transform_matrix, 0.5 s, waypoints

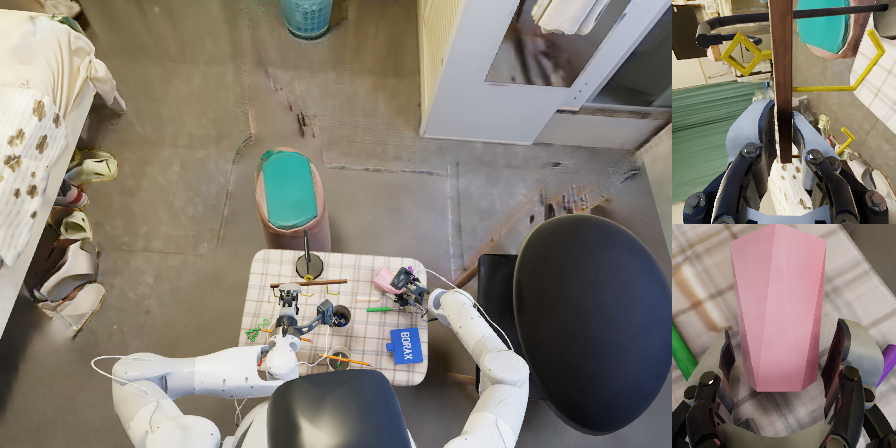R 516 -180 32, 42 67 -62, 85 -53 0, 73. L 418 137 267, 94 4 -35, -34 -5 -94, 11. Camera 77 6 1433, 42 2 -91, 7 -100 2
right matrix: 0.331 0.845 0.419 0.516 0.521 -0.535 0.666 -0.180 0.787 -0.002 -0.617 0.032; gripper: 0.073
left matrix: 0.055 -0.344 0.938 0.418 -0.998 -0.054 0.039 0.137 0.037 -0.938 -0.346 0.267; gripper: 0.011

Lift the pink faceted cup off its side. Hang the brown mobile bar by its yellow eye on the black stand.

right matrix: 0.398 0.828 0.395 0.520 0.658 -0.557 0.506 -0.173 0.639 0.059 -0.767 0.036; gripper: 0.082
left matrix: 0.046 -0.339 0.940 0.422 -0.998 -0.053 0.030 0.137 0.039 -0.939 -0.341 0.265; gripper: 0.000
